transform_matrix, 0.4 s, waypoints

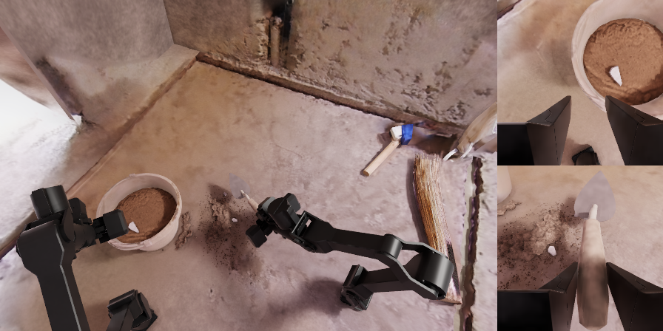R 254 -65 91, 65 45 -62, 60 -80 5, 23. L 169 372 244, 41 14 -90, 31 -95 -1, 32. Camera -140 -3 943, 56 -4 -83, -10 -100 -2
right matrix: 0.472 0.600 0.646 0.254 0.405 -0.798 0.446 -0.065 0.783 0.051 -0.620 0.091; gripper: 0.023
left matrix: 0.859 0.308 0.410 0.169 0.272 -0.951 0.143 0.372 0.434 -0.011 -0.901 0.244; gripper: 0.032

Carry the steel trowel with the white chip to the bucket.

right matrix: 0.512 0.560 0.651 0.249 0.351 -0.828 0.436 -0.091 0.784 0.005 -0.621 0.032; gripper: 0.000
left matrix: 0.858 0.309 0.411 0.169 0.273 -0.951 0.144 0.372 0.435 -0.011 -0.900 0.244; gripper: 0.033
